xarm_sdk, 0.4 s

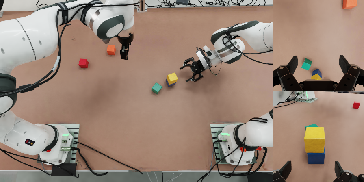R 377 -249 74, -27 80 -53, 95 32 0, 88. L 421 87 288, 0 0 -100, 98 -19 0, 88. Camera -59 21 1036, 33 3 -94, -1 -100 -3
right.set_servo_cartesian([376.8, -249.5, 73.7, 179.7, -58.2, 109.2])
right.set_gripper_position(850)
left.set_servo_cartesian([420.8, 86.7, 287.8, -179.8, -0.2, 79.1])
left.set_gripper_position(850)

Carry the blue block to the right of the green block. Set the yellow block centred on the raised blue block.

right.set_servo_cartesian([379.1, -249.5, 74.6, 179.9, -58.3, 109.2])
left.set_gripper_position(846)
